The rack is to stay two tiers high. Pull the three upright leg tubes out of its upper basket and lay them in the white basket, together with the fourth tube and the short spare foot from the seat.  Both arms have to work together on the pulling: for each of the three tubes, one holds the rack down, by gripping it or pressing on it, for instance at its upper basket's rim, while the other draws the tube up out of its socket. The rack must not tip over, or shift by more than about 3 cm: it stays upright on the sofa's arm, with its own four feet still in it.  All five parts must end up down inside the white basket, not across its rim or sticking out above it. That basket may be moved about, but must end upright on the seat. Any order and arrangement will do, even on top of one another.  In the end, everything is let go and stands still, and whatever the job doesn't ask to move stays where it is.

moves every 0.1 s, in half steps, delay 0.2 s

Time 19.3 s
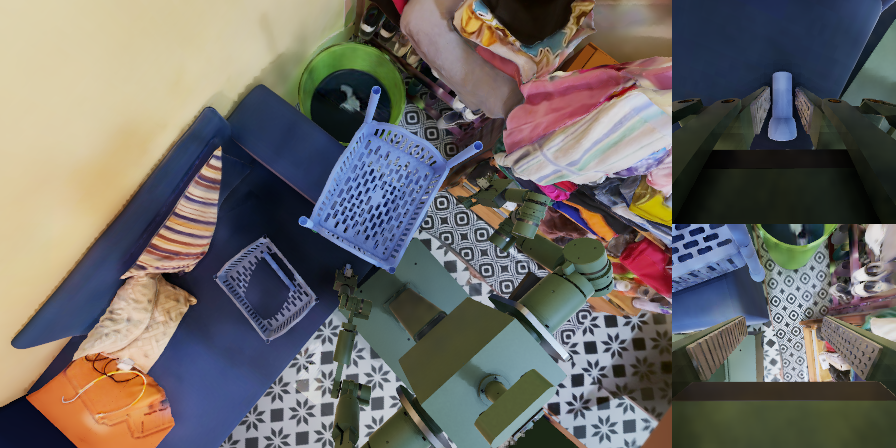C588 R623813292483596521574498568086e660798260 L517908208508597525596500470022e507804113

L500500500500500500479
L500502500500500500479
L494480496
L489458494
L479428492
L472404490500498500490
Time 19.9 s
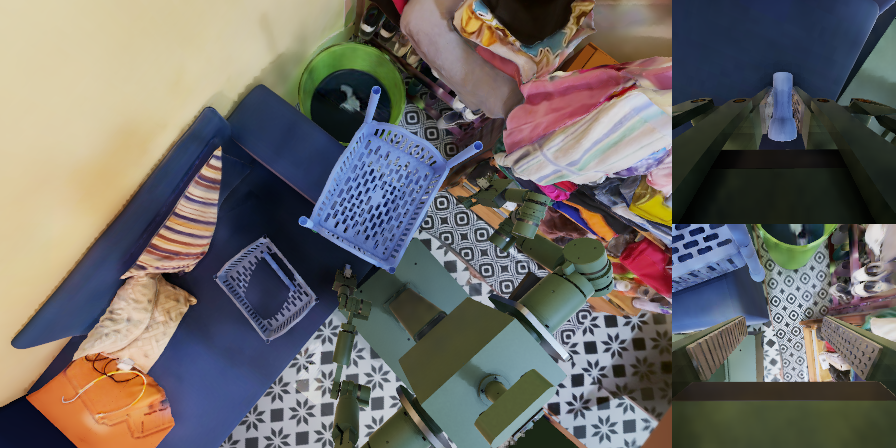C588 R623813292483596521574498568086e660798260 L516904208508597525596500471022e506804112

L453404481499490503490
L434406474500484504490
L411434464500476504490
L392460457499466507490
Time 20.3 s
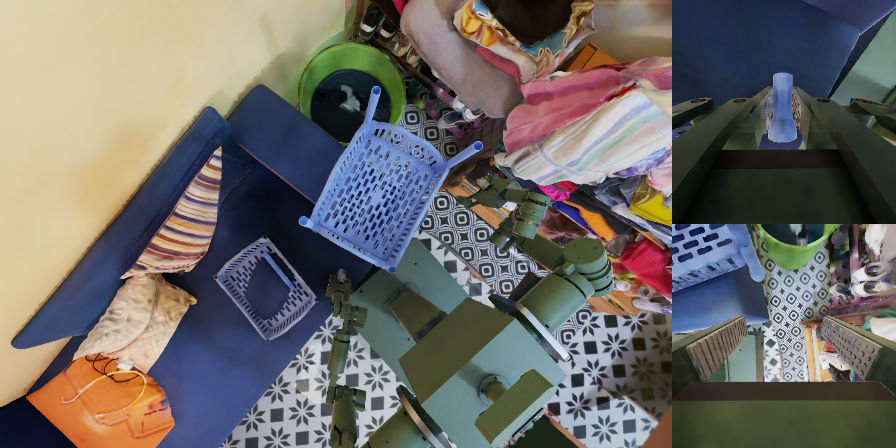C588 R623813292483596521574498568086e660798260 L507884204505597524597501476022e502805108

L385478451498462510490e497502467
L385490451499462509490
L386494449499460509490
L382494448498460510490
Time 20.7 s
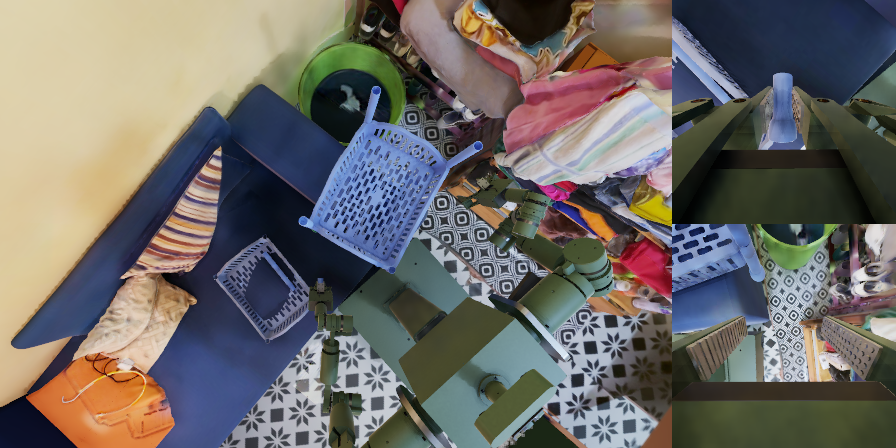C588 R623813292483596521574498568086e660798260 L480876193492597523600507505022e499805101

L383494450498462510490
L384492452498460510490
L383492450498460510490
L383492450500462511490
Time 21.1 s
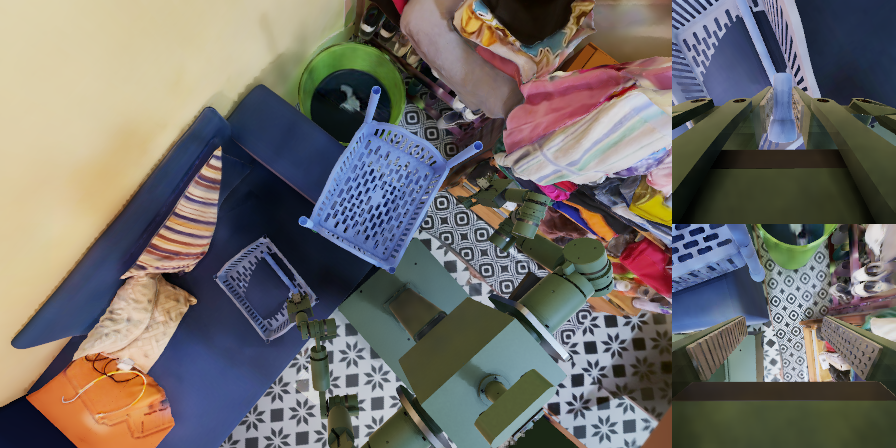C588 R623813292483596521574498568086e660798260 L453875181478596516592515536022e496804097

L391498453499464509490
L399504457499468507490
L413522465498480505490
L430540474499490503490
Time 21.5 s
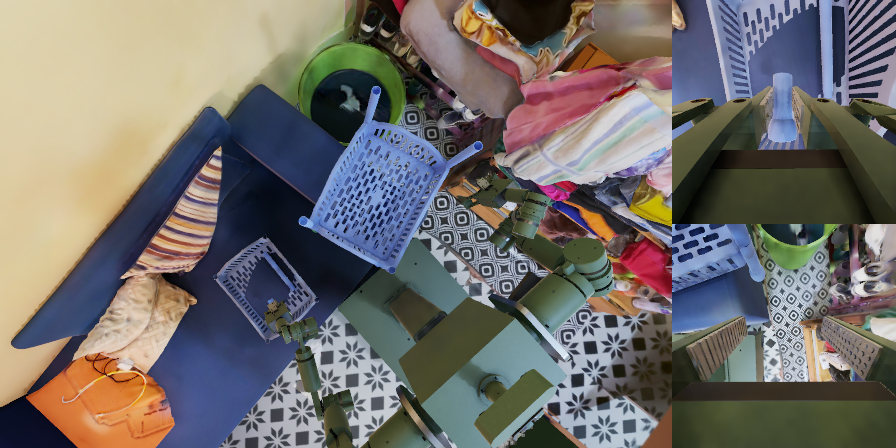C588 R623813292483596521574498568086e660798260 L429875171468594508578521559022e491803098

L440562476
L445578478
L468576486
L491572495
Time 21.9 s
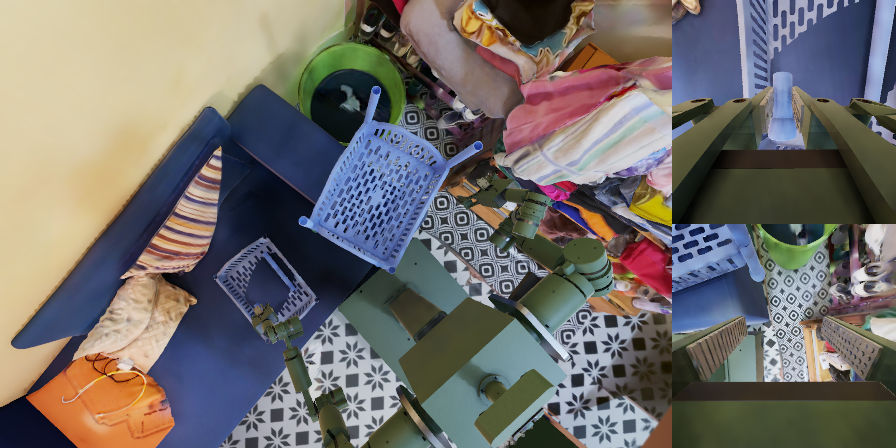C588 R623813292483596521574498568086e660798260 L415888166467594506575522563022e487801098

L499556498
L499538498
L500532500
L502532499
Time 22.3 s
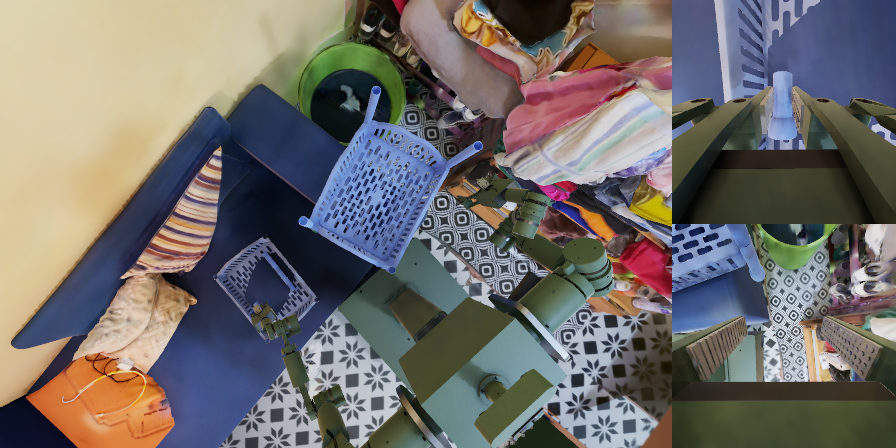C588 R623813292483596521574498568086e660798260 L413900165467594506575522563022e486800100

L500520500500502500519
L500506500500502500519
L500500500500500500518
L500500500500500500506
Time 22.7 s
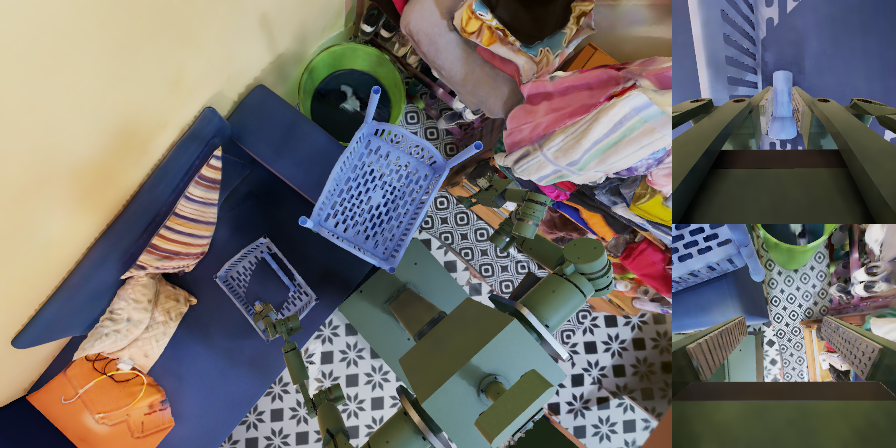C588 R623813292483596521574498568086e660798260 L413905165467594506575522562034e485800101

hold
hold
L501476502496498500500
L501454502493496499500
L501422508491494499500
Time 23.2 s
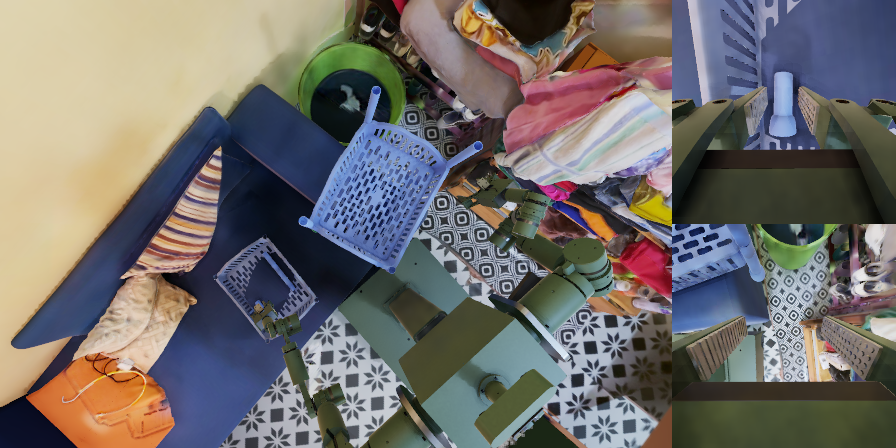C588 R623813292483596521574498568086e661798261 L414904165467594505575523562039e485800102

Re534492523 L506398508487492499500
Re540490526 L511382519492496497500
R505500502 L516374528497502497500
R497506508505500502500 L525378537504508498500
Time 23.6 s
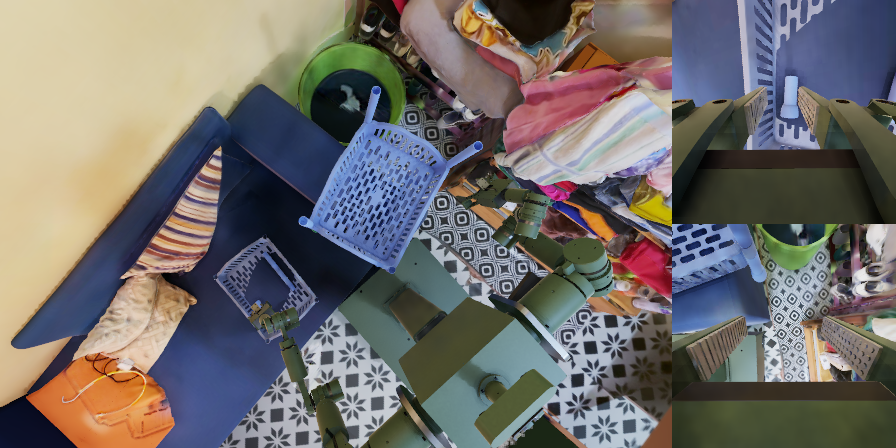C588 R623813292483596521574499568086e664798262 L415885165468595495572527563039e484798106

R493514514509500505500 L532382543510512498500
R493522518513500505500e592498495 L541388550516520497500
R491528524516498506500e609496486 L547392558523524497500
R493536529519498509500 L551396558525526498500
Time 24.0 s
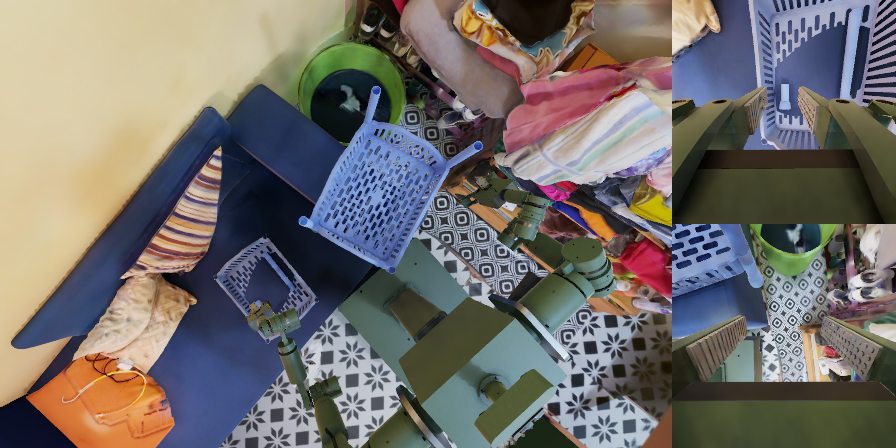C588 R621815295480594527574497567086e671799260 L422858173470595502578523559039e482797109

R487540532523498512500 L552398560528528499500
R488542527525496513500 L554400560527528497500
R484540524525494518500e642458430 L556396559527526497500
R485534515521494519500e631444435 L558396558525526498500
